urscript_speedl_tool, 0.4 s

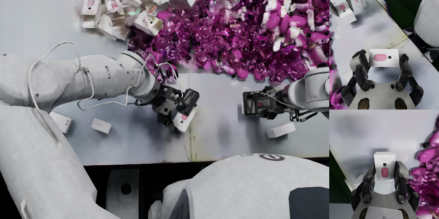R 422 809 148, -26 97 -1, -2 0 100, 51. L 179 802 103, 76 51 -41, -48 0 -88, 87. Camera 852, 14 98 16, 99 -14 0

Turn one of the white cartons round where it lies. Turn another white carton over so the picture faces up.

speedl(in_tool([-0.003, 0.001, 0.025, 0.00, 0.00, 0.00]), a=5) # right
rq_move(153) # right
speedl(in_tool([-0.025, -0.002, 0.015, 0.00, 0.00, 0.00]), a=5) # left
rq_move(74) # left
